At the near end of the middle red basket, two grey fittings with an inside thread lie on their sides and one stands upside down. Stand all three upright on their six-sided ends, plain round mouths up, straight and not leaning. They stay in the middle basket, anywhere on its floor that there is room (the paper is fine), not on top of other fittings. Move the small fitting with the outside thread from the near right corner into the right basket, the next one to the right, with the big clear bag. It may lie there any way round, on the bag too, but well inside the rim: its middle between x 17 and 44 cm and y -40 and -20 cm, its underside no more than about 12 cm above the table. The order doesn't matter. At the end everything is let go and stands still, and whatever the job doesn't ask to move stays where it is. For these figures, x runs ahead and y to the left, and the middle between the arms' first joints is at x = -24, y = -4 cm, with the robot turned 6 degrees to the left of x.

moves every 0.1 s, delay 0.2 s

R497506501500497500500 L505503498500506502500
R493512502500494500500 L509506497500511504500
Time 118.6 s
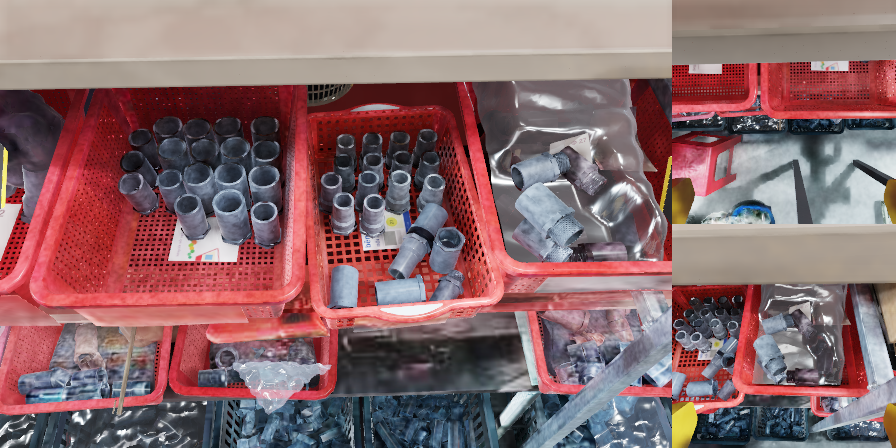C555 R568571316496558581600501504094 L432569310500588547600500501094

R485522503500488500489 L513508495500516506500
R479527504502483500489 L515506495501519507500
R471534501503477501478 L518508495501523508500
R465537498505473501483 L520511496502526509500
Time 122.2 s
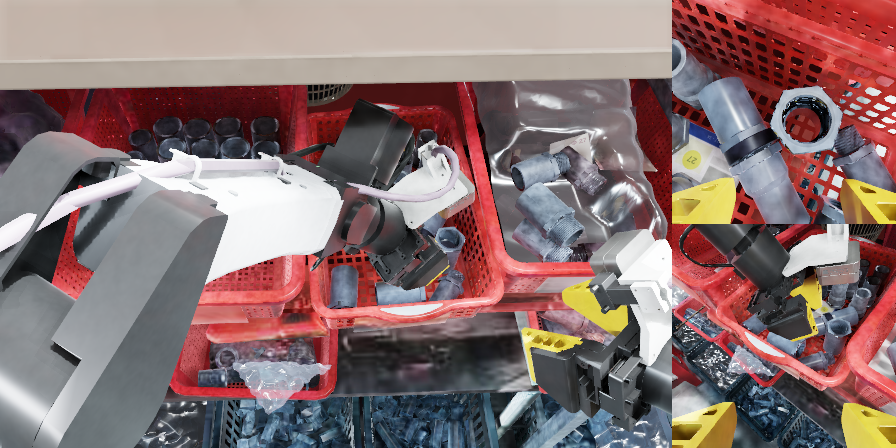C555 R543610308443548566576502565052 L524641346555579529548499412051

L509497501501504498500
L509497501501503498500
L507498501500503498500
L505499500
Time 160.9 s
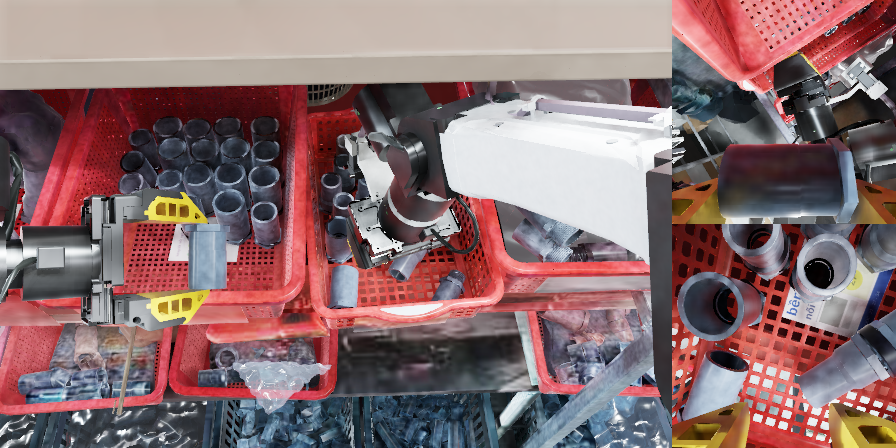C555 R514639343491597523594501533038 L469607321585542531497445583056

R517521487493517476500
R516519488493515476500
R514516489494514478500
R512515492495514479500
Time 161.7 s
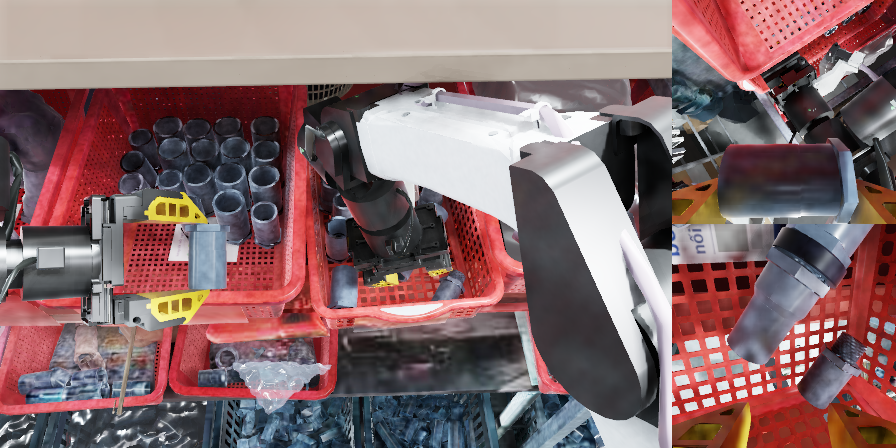C555 R522643337535594504594465503038 L469607321585542531497445583056

R508512497501512489500
R505513497500506492500
R504513495498502494500
R504513495496500494500
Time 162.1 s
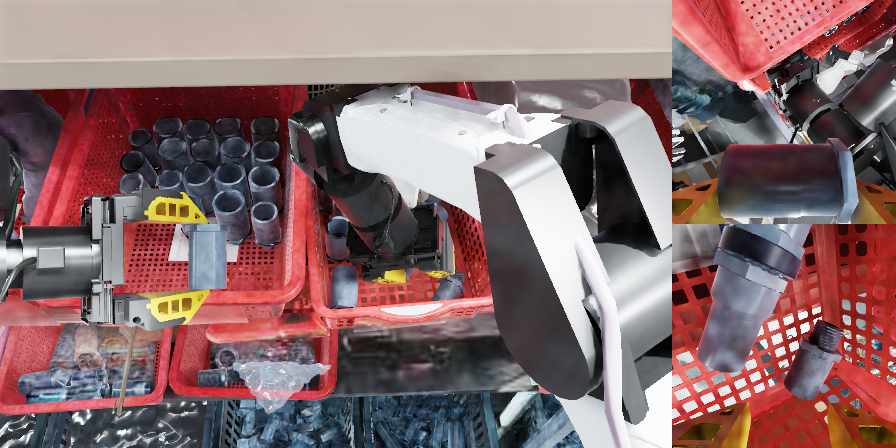C555 R523642337544590499589457487038 L469607321585542531497445583056

R504513494496499494500
R503514494496499494500
R503512494496499495500
R502507496497499497500
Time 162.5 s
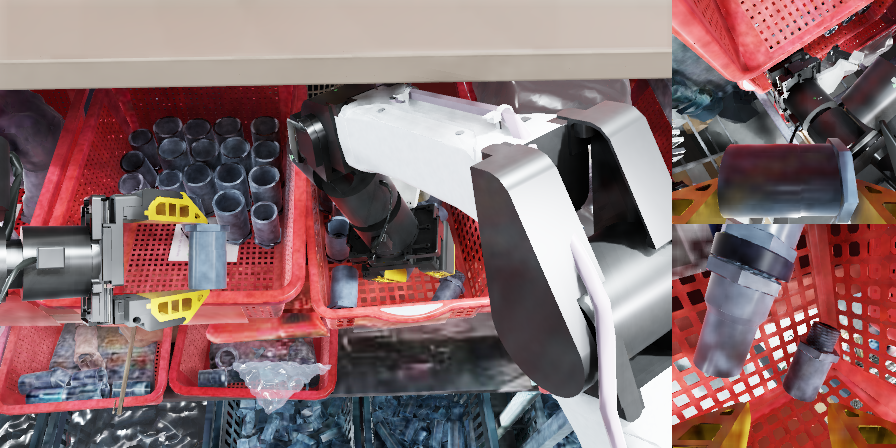C555 R524643337545589499588455485038 L469607321585542531497445583056

R501502499
hold
hold
R502498499501504497500
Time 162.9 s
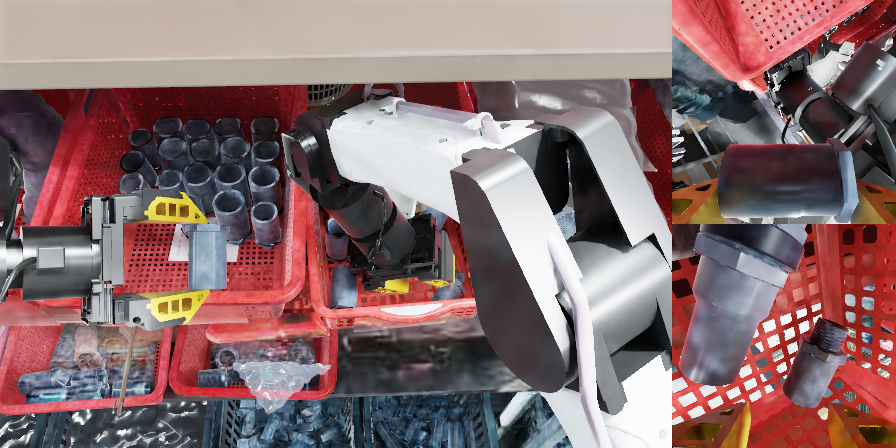C555 R524645336548587497587452487038 L469607321585542531497445583056

R505497497502507494500
R510502500505514494500
R513507502507520495500
R516510504507523498500
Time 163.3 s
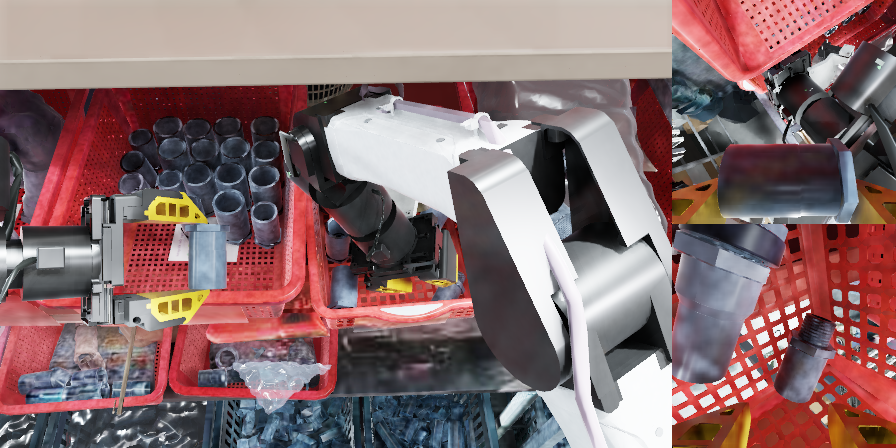C555 R525645335552586495584448484038 L469607321585542531497445583056

R518512505507524500500
R520513504505521501500
R518515503504517502500
R512517499502512503500
